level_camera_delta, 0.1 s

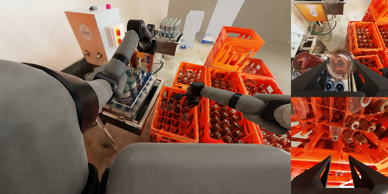R 332 576 458, 24 97 -1, 11 -2 99, 48. L 31 286 657, 28 67 69, 93 0 -38, 57. Base. Camera 871, 1 74 67, 100 -1 0

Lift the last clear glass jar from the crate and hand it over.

R490529483496492483500 L501499500500500500459
